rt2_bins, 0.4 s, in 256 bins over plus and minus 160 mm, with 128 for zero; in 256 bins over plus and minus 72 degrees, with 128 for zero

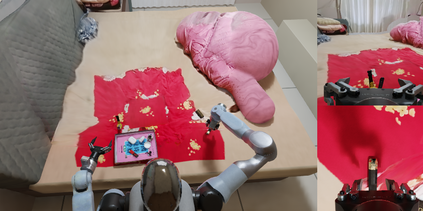R 528 -425 50, 15 -9 -98, 57 82 1, 50. L 423 336 206, 93 -24 -28, -25 -97 0, 103. Camera -104 18 1322, 56 -4 -83, -6 -100 0

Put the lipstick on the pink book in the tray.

0 131 126 107 128 128 128 232 128 128 128 128 128 128 0
